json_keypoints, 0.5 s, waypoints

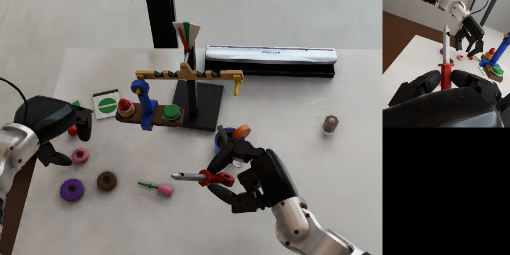R 260 -40 97, 9 96 -26, 95 0 32, 14, tips -12 67 124, -12 90 121, -48 37 56. L 353 196 35, -18 -30 -94, 86 -50 0, 37, tips 24 62 123, 27 108 128, 51 42 48. Camera -3 -26 708, 50 2 -87, -2 -100 -4
{"right": {"points": [249.5, -155.1, 127.8, 243.7, -39.8, 91.1, 276.4, -39.8, 102.0], "thumb": [-12.2, 67.3, 123.6], "index": [-12.0, 90.0, 121.4], "middle": [-48.0, 36.6, 56.2]}, "left": {"points": [373.8, 232.0, 147.0, 377.6, 181.4, 34.6, 328.0, 210.2, 34.6], "thumb": [24.3, 62.0, 122.5], "index": [26.9, 107.8, 128.1], "middle": [50.8, 42.5, 47.7]}}

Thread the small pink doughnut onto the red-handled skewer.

{"right": {"points": [249.5, -154.9, 127.9, 250.7, -39.5, 93.5, 269.6, -39.5, 99.9]}, "left": {"points": [370.9, 229.2, 125.1, 376.9, 176.6, 12.7, 321.2, 209.5, 12.9], "thumb": [24.1, 62.6, 122.4], "index": [26.8, 107.2, 128.0], "middle": [50.8, 42.5, 47.5]}}
